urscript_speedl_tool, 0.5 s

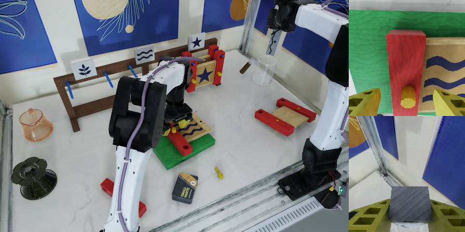R 412 415 932, 31 50 81, 93 1 -37, 33. L 1 625 567, -2 100 0, 83 2 55, 55. Camera 693, 0 70 71, 100 0 0

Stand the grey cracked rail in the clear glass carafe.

speedl(in_tool([-0.063, 0.000, 0.043, -0.02, -0.03, 0.00]), a=5) # right
rq_move(255) # right
speedl(in_tool([0.000, 0.000, -0.003, 0.00, 0.00, 0.00]), a=5) # left
rq_move(104) # left
